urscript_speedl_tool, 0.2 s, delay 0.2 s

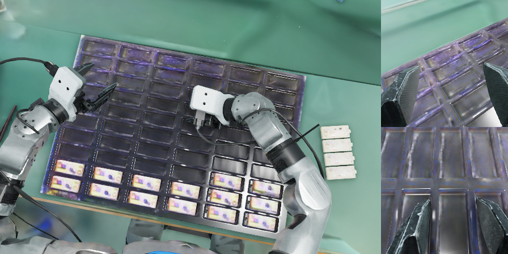R 2 758 173, -75 65 14, 19 0 98, 43. L -185 670 223, 60 38 71, 75 5 -66, 59. Camera 777, 0 98 17, 100 0 0

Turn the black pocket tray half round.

speedl(in_tool([0.036, -0.005, -0.044, -0.05, 0.02, 0.03]), a=5) # right
rq_move(69) # right
speedl(in_tool([0.000, 0.000, 0.000, 0.00, 0.00, 0.00]), a=5) # left
rq_move(70) # left
